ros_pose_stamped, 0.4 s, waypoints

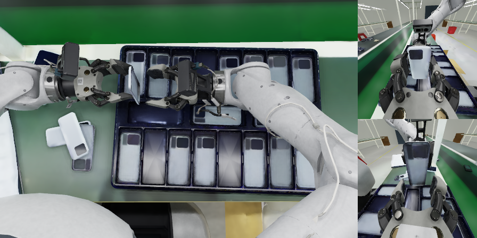R 370 -108 178, 0 100 -1, 100 0 -1, 68. L 368 -67 222, 2 -100 6, -100 -2 1, 52. Camera 151 -196 900, 19 3 -98, 0 -100 -3
right_pose: {position: {x: 0.3697, y: -0.1076, z: 0.1780}, orientation: {x: -0.505, y: -0.499, z: -0.495, w: 0.501}}
right_gripper: {position: 0.0679}
left_pose: {position: {x: 0.3679, y: -0.0673, z: 0.2221}, orientation: {x: 0.490, y: -0.478, z: 0.518, w: 0.513}}
left_gripper: {position: 0.0515}

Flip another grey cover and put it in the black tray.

right_pose: {position: {x: 0.3683, y: -0.0823, z: 0.1771}, orientation: {x: -0.504, y: -0.500, z: -0.493, w: 0.503}}
right_gripper: {position: 0.0685}
left_pose: {position: {x: 0.3678, y: -0.0676, z: 0.2222}, orientation: {x: 0.490, y: -0.479, z: 0.518, w: 0.512}}
left_gripper: {position: 0.0416}
